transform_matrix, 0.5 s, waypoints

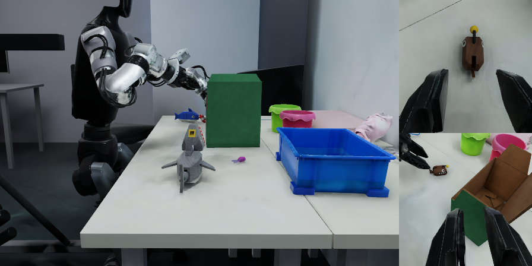R 266 -26 187, 70 55 -45, 66 -74 13, 21. L 374 206 53, 60 -37 -71, -52 -85 0, 48. Camera 307 -1138 272, -2 98 -20, 100 2 0
right matrix: 0.256 0.662 0.704 0.266 0.390 -0.737 0.552 -0.026 0.884 0.134 -0.447 0.187; gripper: 0.021
left matrix: 0.604 -0.522 0.602 0.374 -0.370 -0.853 -0.368 0.206 0.706 0.000 -0.708 0.053; gripper: 0.048

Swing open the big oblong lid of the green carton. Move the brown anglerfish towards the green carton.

right matrix: 0.249 0.348 0.904 0.269 0.166 -0.935 0.315 -0.036 0.954 0.071 -0.290 0.193; gripper: 0.022
left matrix: 0.604 -0.523 0.602 0.374 -0.370 -0.853 -0.369 0.206 0.706 0.000 -0.708 0.053
